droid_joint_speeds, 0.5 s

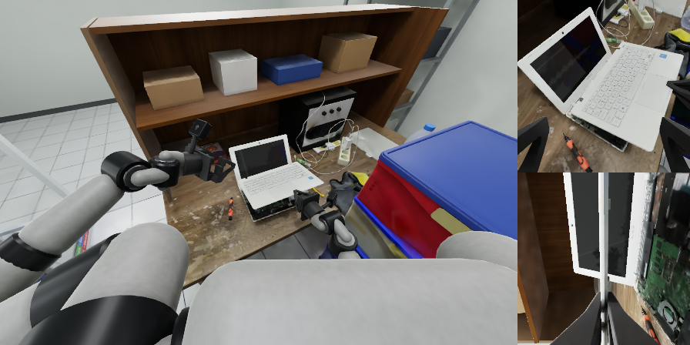R joints 35 13 -6 -124 87 18 10, 487 -82 153, 90 37 -22, -20 -9 -97, 4. L joints 26 73 36 -149 79 39 -7, 467 171 334, 65 -57 -50, -61 -78 10, 88. Torso joints 720. Base. Camera 62 60 699, 70 0 -72, 0 -100 0

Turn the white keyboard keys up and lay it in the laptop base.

[-0.09, 0.04, -0.04, 0.12, 0.02, -0.07, 0.06, 1.00, 0.00, 0.00, 0.00, 0.00, 0.00, 0.00, 0.00, 0.00, 0.000, 0.000, 0.000, 0.000]
